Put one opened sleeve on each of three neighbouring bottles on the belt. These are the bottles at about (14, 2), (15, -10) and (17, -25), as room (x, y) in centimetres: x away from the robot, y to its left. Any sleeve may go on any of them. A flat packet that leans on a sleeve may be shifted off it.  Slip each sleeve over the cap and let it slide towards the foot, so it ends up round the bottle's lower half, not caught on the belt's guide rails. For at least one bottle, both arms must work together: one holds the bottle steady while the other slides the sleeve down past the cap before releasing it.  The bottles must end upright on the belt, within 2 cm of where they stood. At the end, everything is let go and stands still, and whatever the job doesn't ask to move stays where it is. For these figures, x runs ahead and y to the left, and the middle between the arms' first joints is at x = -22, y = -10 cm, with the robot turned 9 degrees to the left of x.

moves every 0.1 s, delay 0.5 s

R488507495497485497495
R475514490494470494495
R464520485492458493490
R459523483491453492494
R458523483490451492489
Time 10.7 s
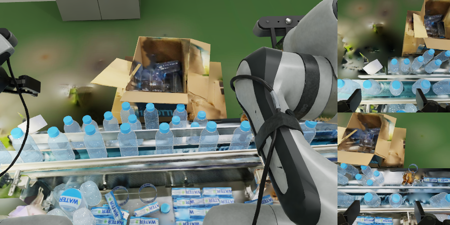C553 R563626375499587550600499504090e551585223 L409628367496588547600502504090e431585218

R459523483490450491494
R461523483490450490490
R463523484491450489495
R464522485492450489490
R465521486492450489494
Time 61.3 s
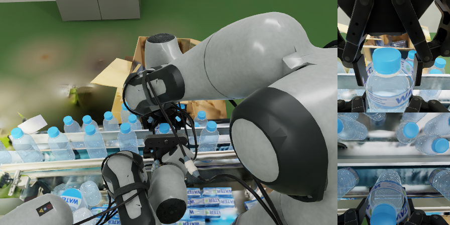C553 R501690376502599487600499504068e546557297 L499699379495550586600500505059e487610233

R500498498500499500514
R500498499500500500511
R501498499500500500519
R501498499500500500510
R500481503500500500507
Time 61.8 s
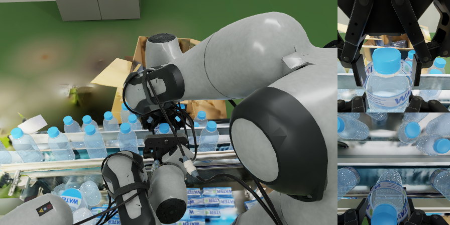C553 R500690376501599486600500505068e546557297 L499699379495550586600500505059e487610233

R500465507
R501450510 L500500500500500500531
R501441513 L500500500500500500531
R503438515 L500500500500500500531
R504440516 L500500500500500500522
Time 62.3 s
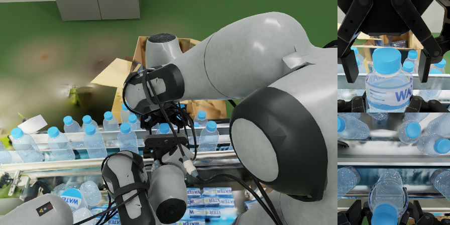C553 R500690376500599486600500506086e547557296 L499699379495550586600500505059e487610233

R506459512 L501500500500500500509
R507478509499500497500
R508493506499500496500 L501493492
R508500505499500496500 L501486483
R508500505499500496500 L501479476
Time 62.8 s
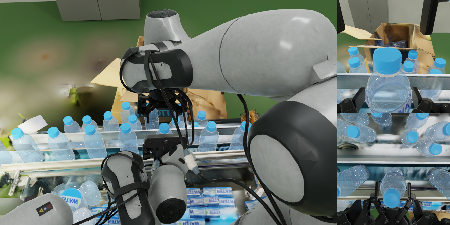C553 R498671380498599486600503506086e550556291 L499699379495550586600500505090e487610233

R508500505499500496500 L499476470
R507500506499500496500 L498475467
R504500506 L496477467
R501501505 L495486476
R499502503 L494495486497499500500
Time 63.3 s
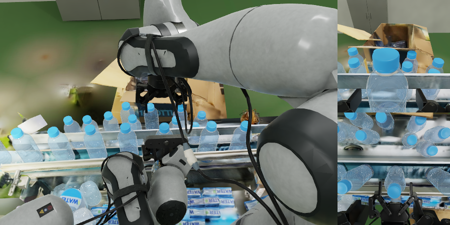C553 R498665380497599486600503506086e551556289 L500696377496549587600501504089e483609229

R498502502 L493503495497499500500
L493506501496498500500
L495506502496498500500
L496506501496498500500e505493507
R501499499 L497506501496498501500
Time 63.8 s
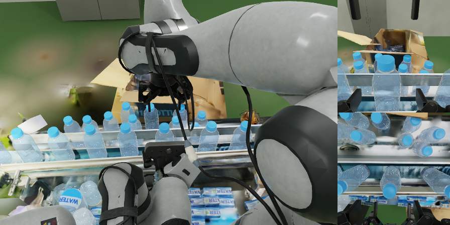C553 R500665382500599486600500506086e551556290 L502686366498547588600500503089e469607217

L499508499496500502500
L502510497496500502500
L503508497497500501500
L503506497
L502503498
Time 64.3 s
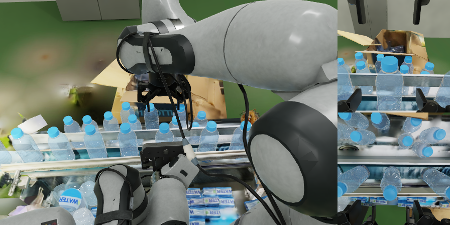C553 R500665382501599485600500506086e550556291 L499686367496547588600498505089e467607216

hold
hold
hold
hold
hold
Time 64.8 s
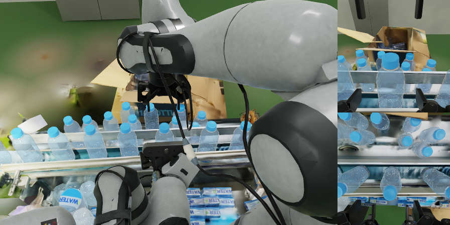C553 R500665382501599485600500506086e550556291 L500688366496550587600500505089e468606217

hold
hold
hold
hold
hold
hold
R501500498
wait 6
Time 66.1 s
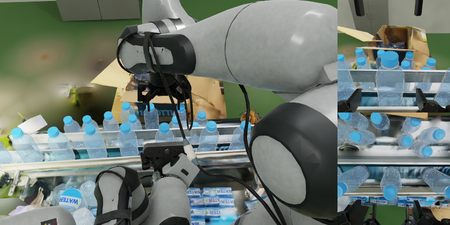C553 R500665382501599485600500506086e550556291 L500688366496550586600500505089e468606217

hold
hold
hold
hold
hold
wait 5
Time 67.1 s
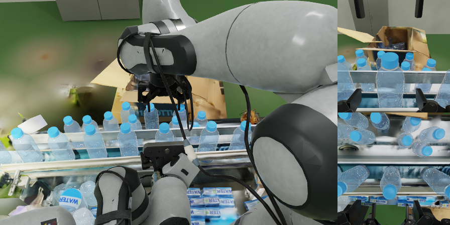C553 R500665382501599485600500506086e550556291 L500688366496549587600500505089e468606217

done
